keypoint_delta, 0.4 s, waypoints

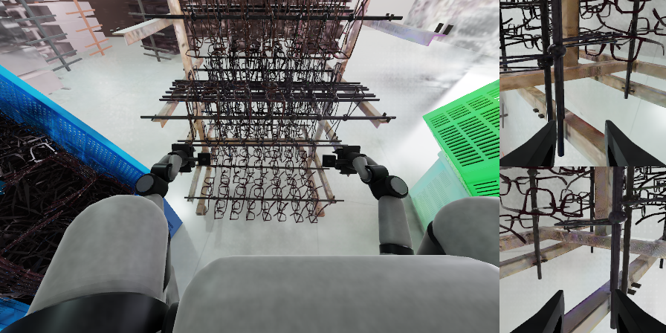R 344 474 516, -17 56 81, -1 -82 57, 32. L -225 470 520, 18 55 81, 1 83 -56, 31. Base. Camera 974, 0 72 70, 100 0 0

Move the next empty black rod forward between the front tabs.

R495501545501513488502510498 L500502544495513487496509498 B501500500
